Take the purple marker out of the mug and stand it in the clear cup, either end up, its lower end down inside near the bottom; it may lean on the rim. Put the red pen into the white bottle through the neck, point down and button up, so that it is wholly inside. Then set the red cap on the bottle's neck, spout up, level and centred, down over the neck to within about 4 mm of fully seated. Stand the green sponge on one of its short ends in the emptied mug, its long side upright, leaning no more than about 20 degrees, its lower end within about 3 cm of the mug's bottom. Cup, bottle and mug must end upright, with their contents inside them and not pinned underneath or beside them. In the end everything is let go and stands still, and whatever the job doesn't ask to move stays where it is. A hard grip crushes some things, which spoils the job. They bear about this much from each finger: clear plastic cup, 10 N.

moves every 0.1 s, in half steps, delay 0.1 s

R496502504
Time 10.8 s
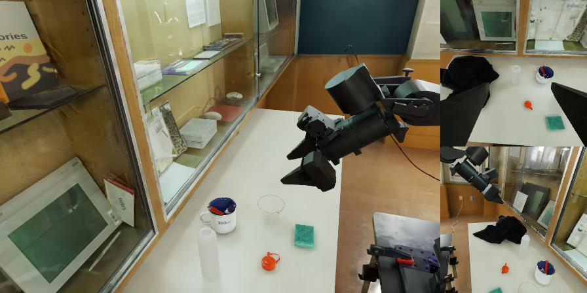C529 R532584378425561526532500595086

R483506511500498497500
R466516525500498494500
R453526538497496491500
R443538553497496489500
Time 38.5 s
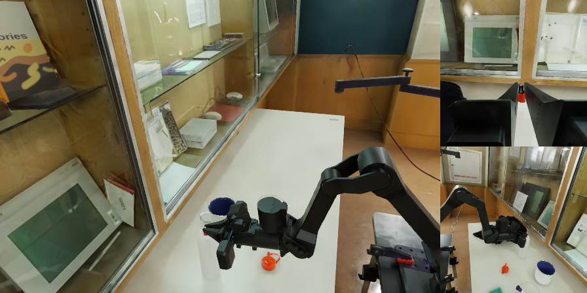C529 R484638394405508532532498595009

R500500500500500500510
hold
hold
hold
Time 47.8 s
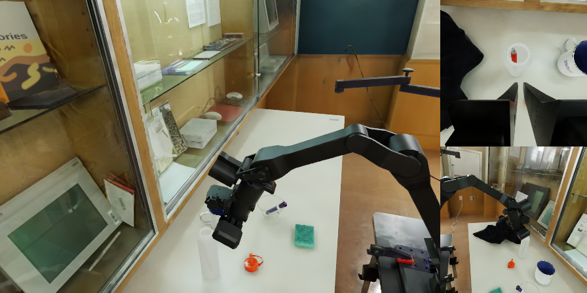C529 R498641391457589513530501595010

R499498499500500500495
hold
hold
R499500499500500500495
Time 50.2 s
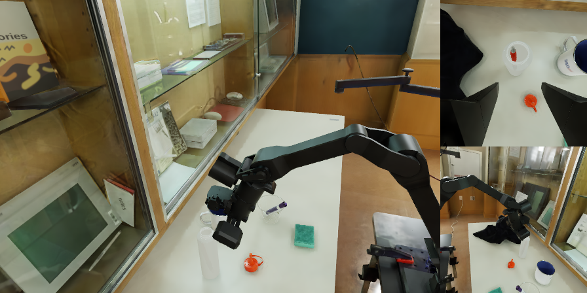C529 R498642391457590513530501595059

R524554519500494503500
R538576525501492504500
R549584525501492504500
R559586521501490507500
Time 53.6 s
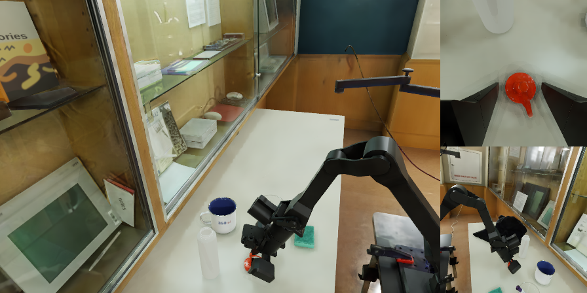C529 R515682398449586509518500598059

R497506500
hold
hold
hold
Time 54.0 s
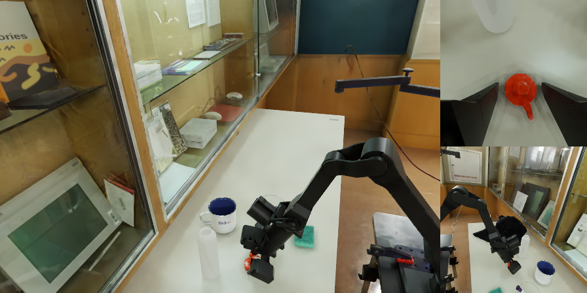C529 R514683398449586509518500598059

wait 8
R500500500500500500495
R500500500500500500495
R500498500500500500492
R500498500500500500492
R499500499500500500495
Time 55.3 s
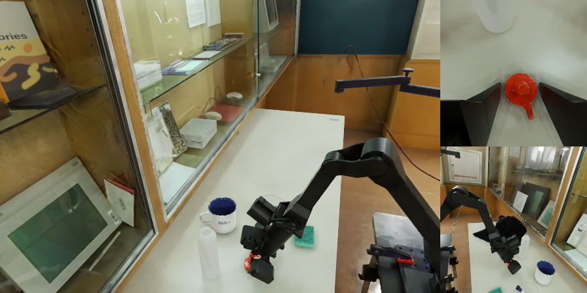C529 R514683398449586509518500598047

R501500501500500500492
R500500500500500500492
R500500500500500500492
R500500500500500500492
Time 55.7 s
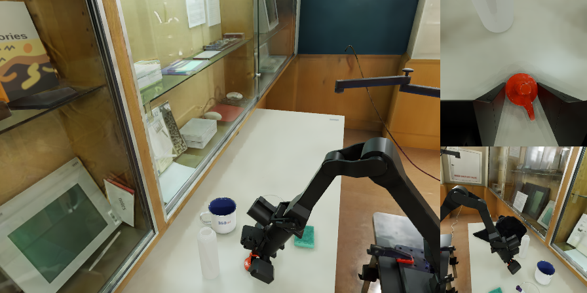C529 R514683398449586509518500598040

R499498501500500500495
R500500500500500500492
R500500500500500500495
R500500500500500500495
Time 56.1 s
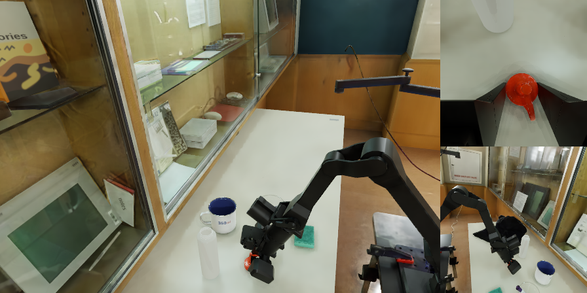C529 R514683398449586509518500598038

R501488499500500500506
R500474500
R500474500
R500486500
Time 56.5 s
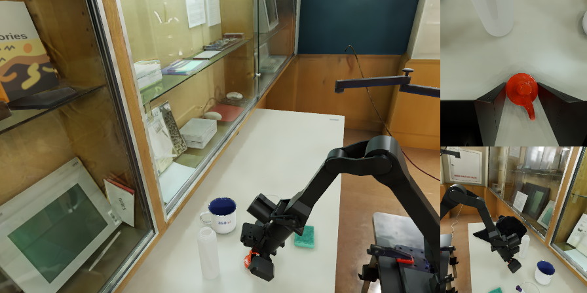C529 R514680398449586509518500598039

R499496499
hold
hold
R494492500
R482472498500504500500
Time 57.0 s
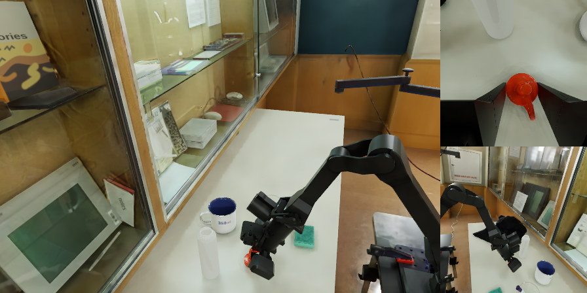C529 R514678398449586509518500598039

R465442492500506500500
R452412488500510500500
R448392481499512501500
R452382474499512501500
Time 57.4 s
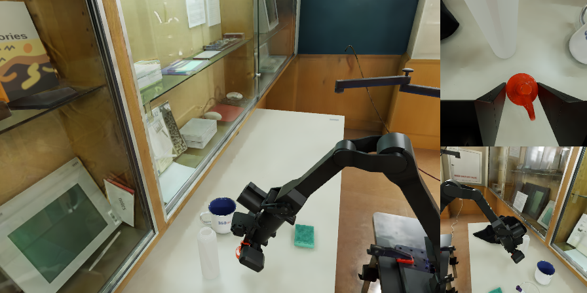C529 R506663396450586512524500597039

R462378470499512501500
R474388467500510500500
R486410472500508500500
R493442482500506500500
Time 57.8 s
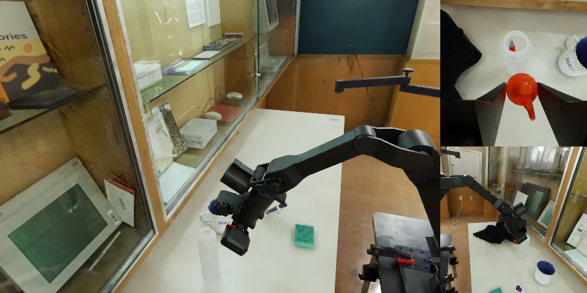C529 R500643391451586515530501595039

R499476493
R499496499
hold
hold
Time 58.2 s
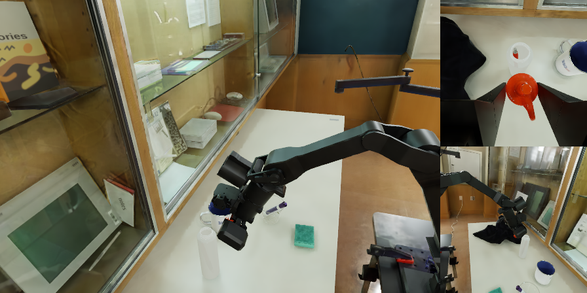C529 R500638389451586516532500595039

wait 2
R489498503
R479500510
R472498511
R472498511
R472498511
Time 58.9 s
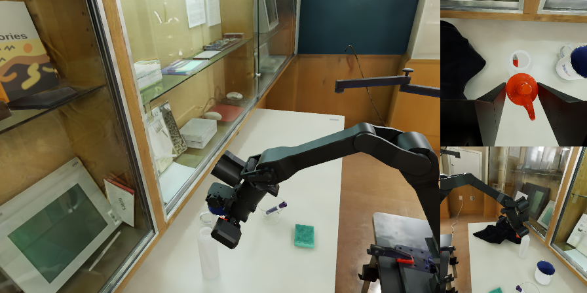C529 R495638390451586516532500595039

R473498510
R476500510
R486500505
R487500504
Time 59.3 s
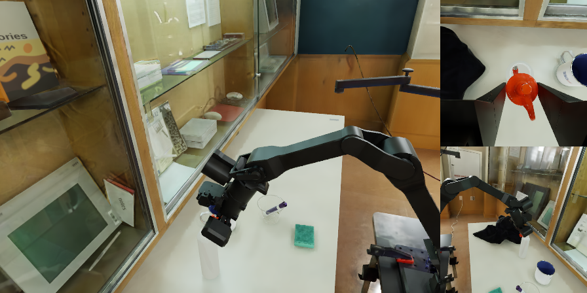C529 R490638392451586516532500595039

R484500504
R483502505
R484500507
R487500504
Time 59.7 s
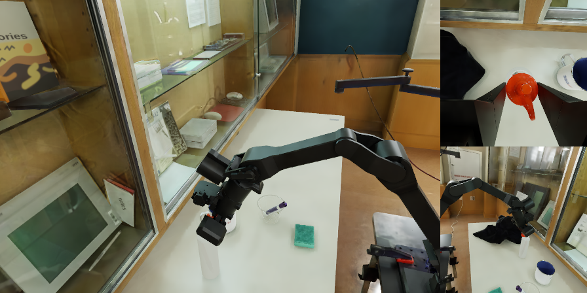C529 R487639393451586516532500595039

R487500504
R489498503
R493504501
R497508500
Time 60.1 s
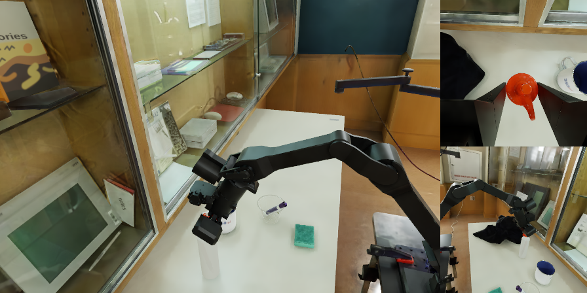C529 R485639394451586516532500595039

R500510500
R500508500
R500506500
R500508500
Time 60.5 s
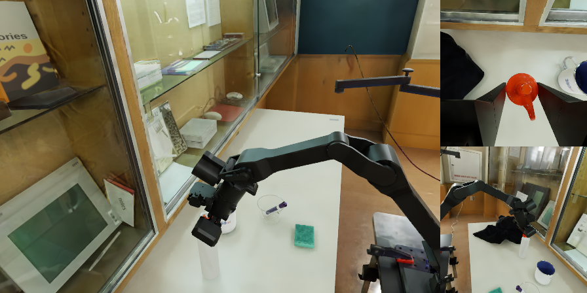C529 R485640394451586516532500595039

R501510501
R501510499
R500508500
R500508500
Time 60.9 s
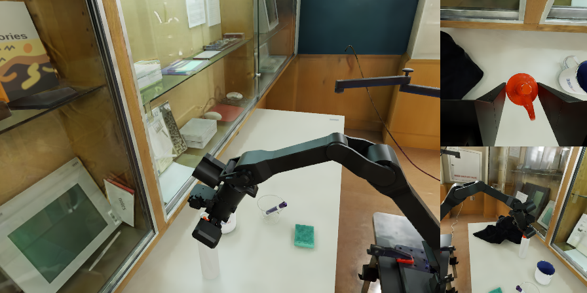C529 R485642394451586516532500595039

R500510500
R500510500
R501510499
R500504500
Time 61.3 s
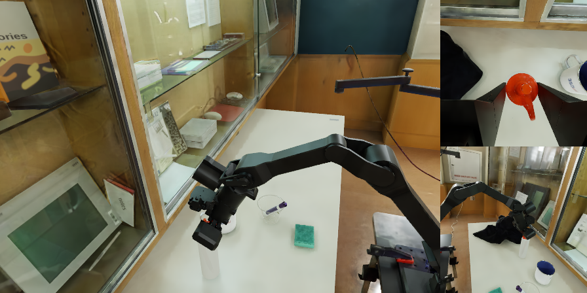C529 R485643394451586516532500595039

hold
hold
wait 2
R500502500500500500516
R500500500501500501516
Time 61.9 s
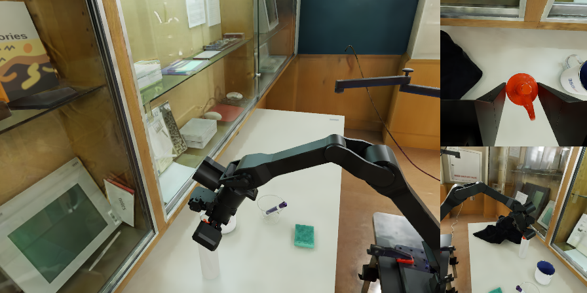C529 R485644394451586516532500595041

R501500499500500500510
hold
hold
hold
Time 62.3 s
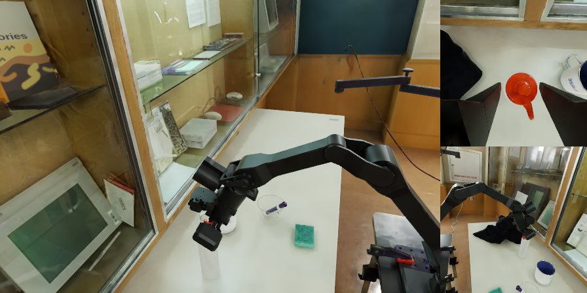C529 R485644394451586516532500595053

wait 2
R504488499
R509478497500498500500
R510472496501496499500
R511472497
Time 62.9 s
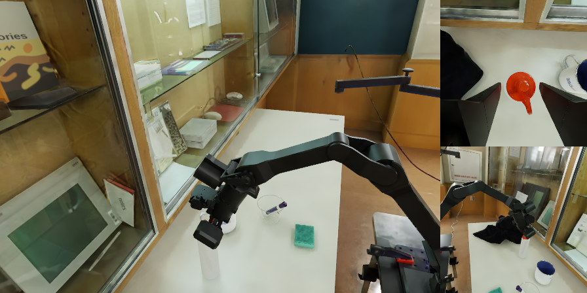C529 R486641394451586516532500595053

R506482497
R506492497501494499514
R509498497504490496514
R510498496504488496506
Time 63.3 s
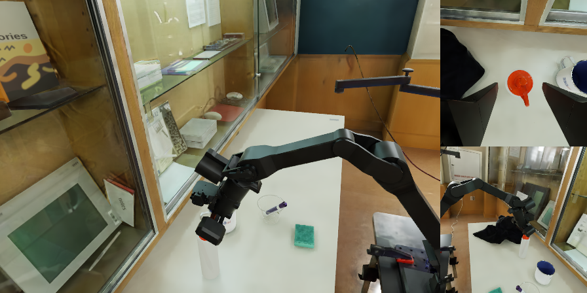C529 R487638394452586516528498596069

R509500494503490494500
R509500497504490496500
R509496497503490497512
R510500499503490494512
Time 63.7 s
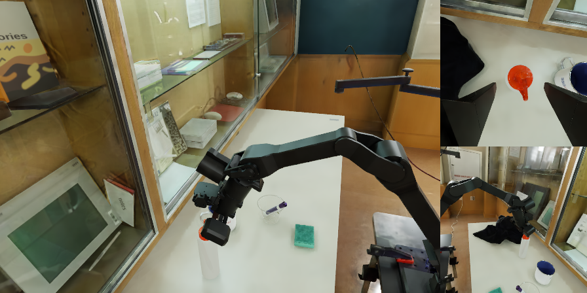C529 R489638393453587514521495598074

R509498497503488494505
R510500496504488496500
R509500497504490496500
R506504497503494497500
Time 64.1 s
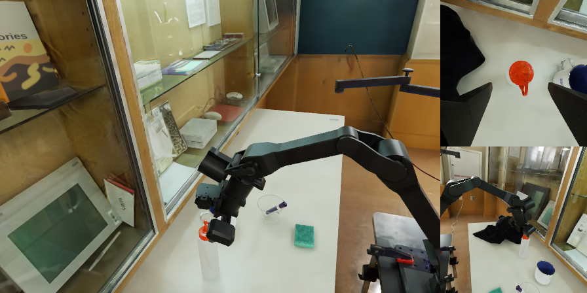C529 R490638392455588513514493599078

hold
hold
hold
hold
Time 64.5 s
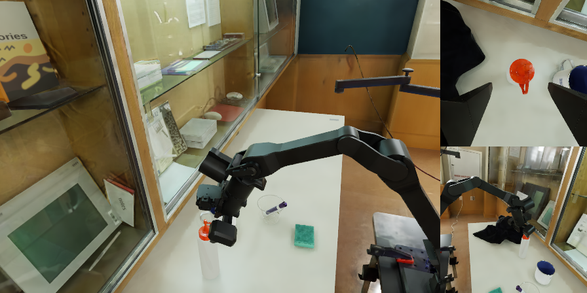C529 R491638392455588513512492599078

R501500501
R506504506503496497500
R514510514506492494500
R522520520509488492500
R529524524513484490500
R535530527517480486500
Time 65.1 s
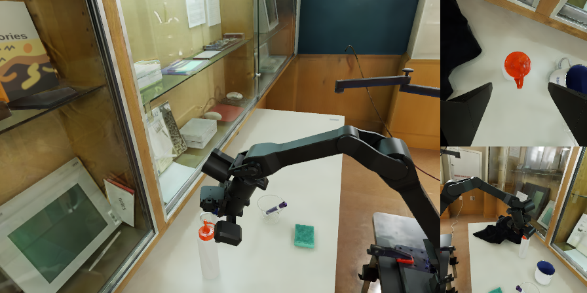C529 R495641395458590514504486599078

R542532532519476485500
R549534533519472482500
R556538535519470479500
R560540536520468478500
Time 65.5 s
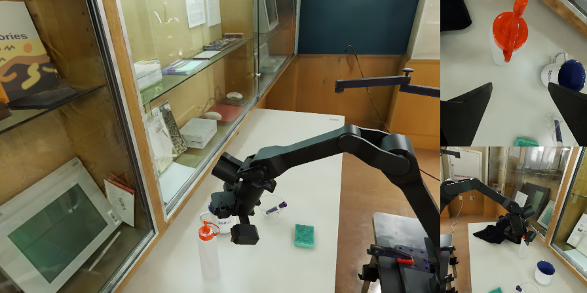C529 R502646401464592518486476596078

R565542535520466475500
R569542533519464473500
R573542529516462473500
R577542528515460472500
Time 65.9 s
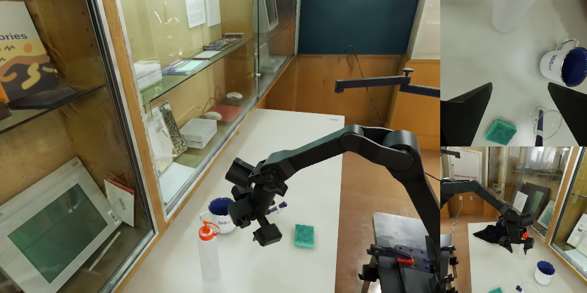C529 R515654408475594522459469586078

R579540524513460470500
R579538521512460472500
R578538517510460470500
R578534514509462472500
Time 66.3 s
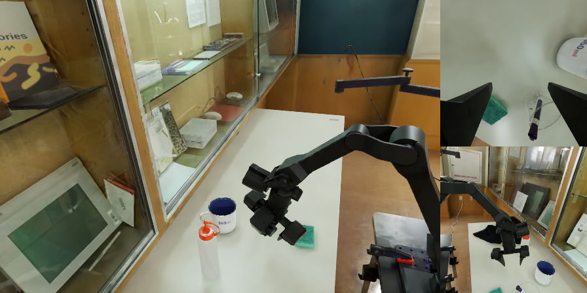C529 R530662412486596524432473568078

R575530511506464472500
R571528507503466475500
R565524504502468476500
R559520501502470479500
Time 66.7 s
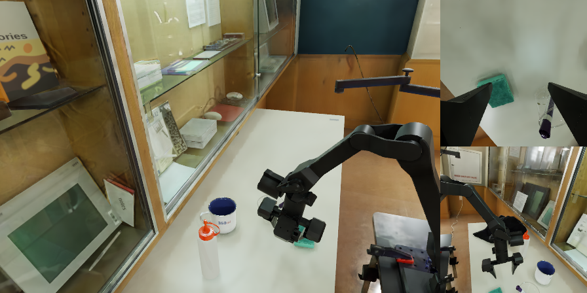C529 R544668413497597526413485547078

R554518501500474480500
R545516498500478483500
R537514498499482487500
R527510499499486490500
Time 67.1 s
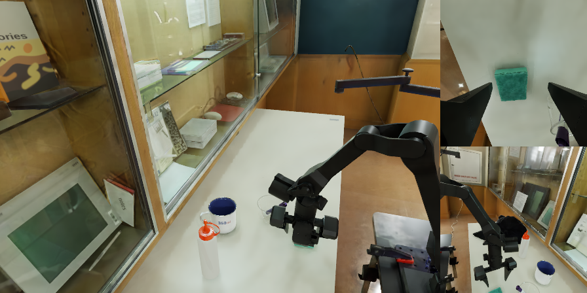C529 R555672413505597526405497530078

R516504499499492493500
R506502497
hold
hold
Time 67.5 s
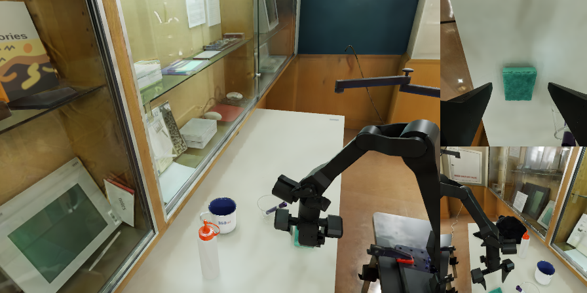C529 R557672413507596525404500526078

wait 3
R500508503
R501516504
R499520504
R500518503
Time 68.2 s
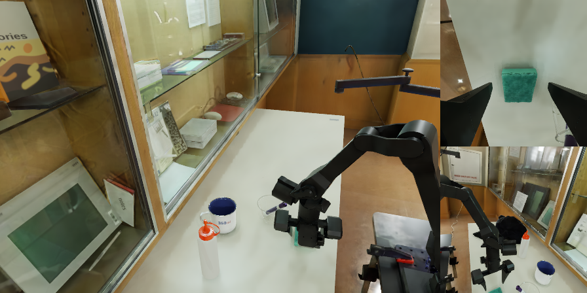C529 R557674413507596526404499527078

R500516503
R501514504
R501512501
R500510503
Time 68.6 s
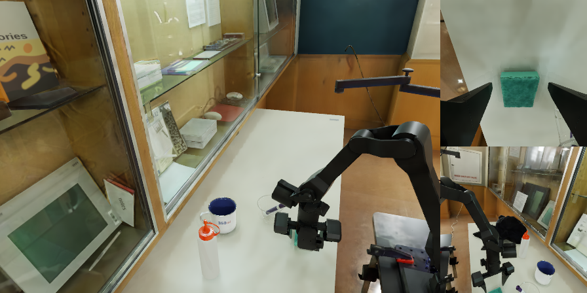C529 R557677414507596526404499527078

R501512501
R499510501
R499510501
R501510501
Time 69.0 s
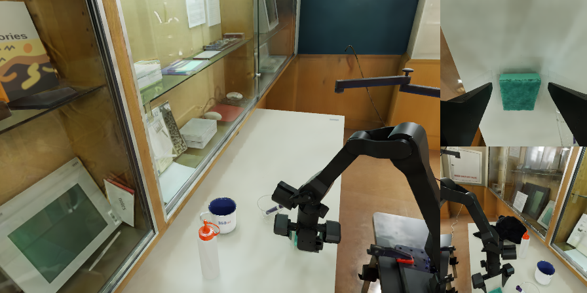C529 R557679414507596526404500527078

R500510503
R500510503
R500510500
R501510501
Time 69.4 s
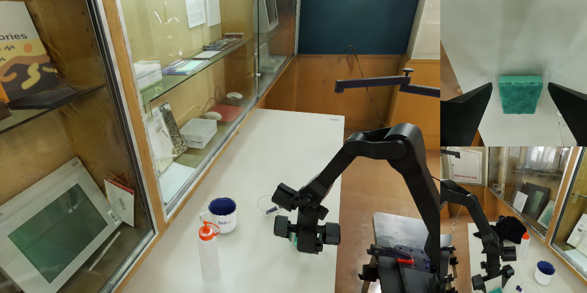C529 R557681414507596526404500527078

R501510501
R501512501
R501506501
hold
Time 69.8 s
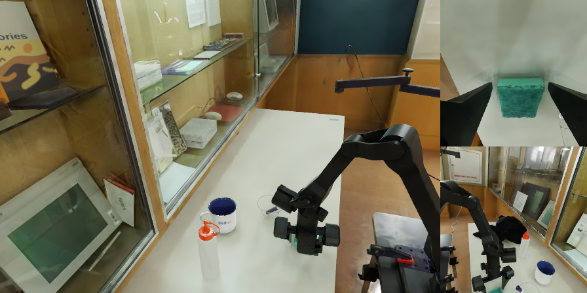C529 R557682415507596526404500527078

hold
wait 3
R500502500501500499495
R501502501501500499495
R500500500500500500495
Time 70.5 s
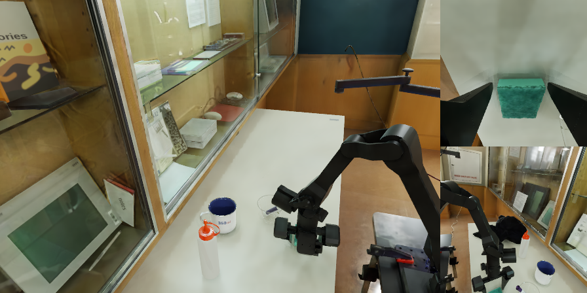C529 R557683415507596526404500527073

R500500500500498500495
R499500499500500500495
R500500500500500500495
R499498501501500501495
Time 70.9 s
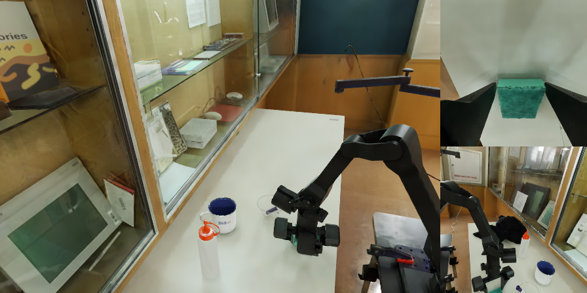C529 R557683415507596526404500526061

R500500500500500500495
R500500500500500500495
R500500500500500500495
R500500500500500500495
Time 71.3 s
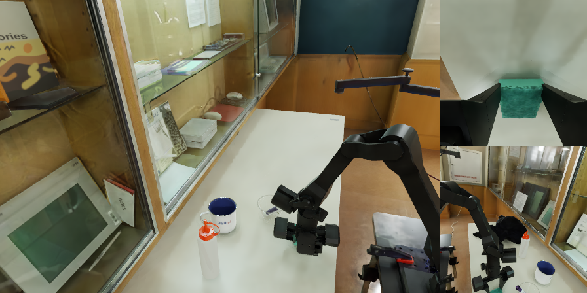C529 R557683415507596526404500526052

R500500500500500500495
R501502499500500500495
R500500500500500500495
R500500500500500500495
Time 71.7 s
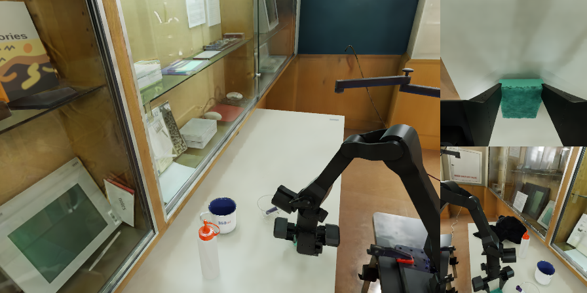C529 R557683415507596526404499526048

R500500500500500500495
R499488501500500500508
R499476501
R499470501
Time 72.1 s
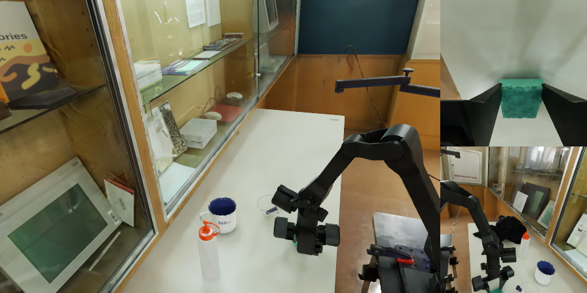C529 R557681415507596526404500526048

R497470503
R497468506
R497470503
R497476503
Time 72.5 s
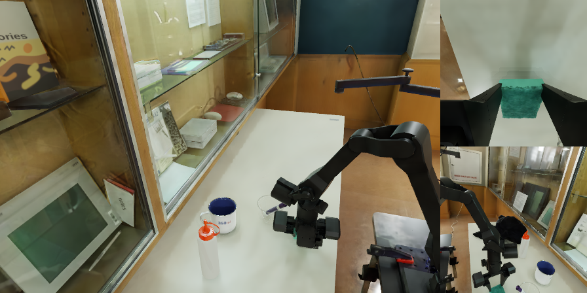C529 R557675415507596526404500526048

R499478501
R497472506
R497470506
R494470506
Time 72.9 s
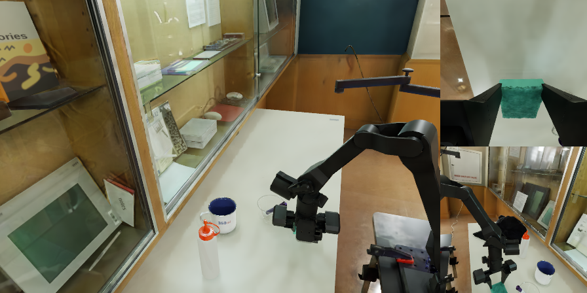C529 R556670416507596526404500527048

R496470504
R496470504
R496476504
R496476504
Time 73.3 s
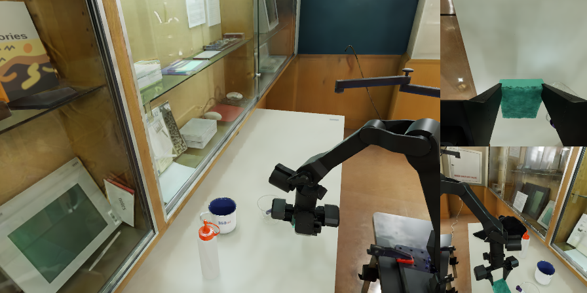C529 R555665417507596526404500527048

R496472504
R497470506
R497470506
R497472506
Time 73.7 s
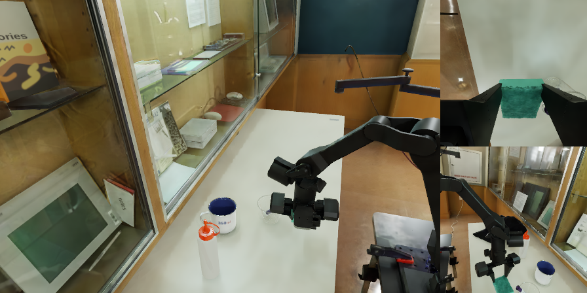C529 R554660418507596526404500527048

R496470504
R497476503
R496476504
R496474504
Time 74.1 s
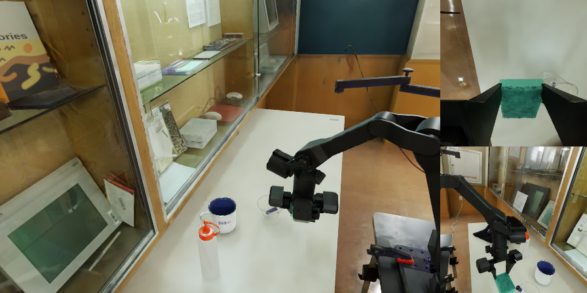C529 R554654419507596526404500527048

R496470504
R496470504
R499470504
R496470504
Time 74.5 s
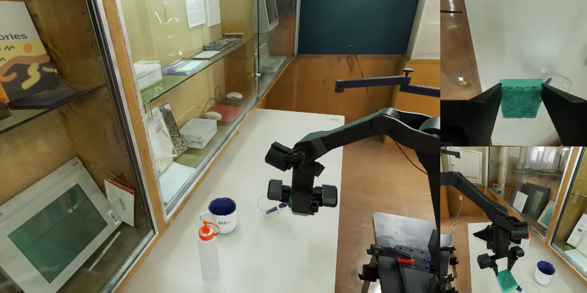C529 R553649420507596526404500527048

R497476503
R499490501
hold
hold
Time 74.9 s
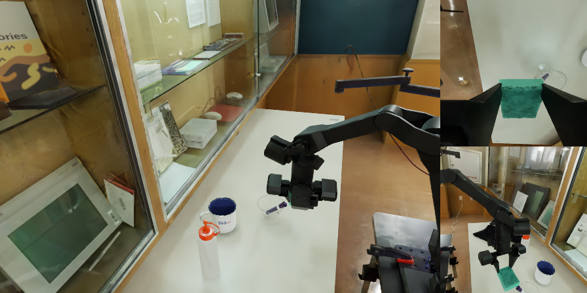C529 R552645420507596526404500527048

hold
R499500501501502501500
R494500503501504504500
R487502507504510510500
R477502511504516516500
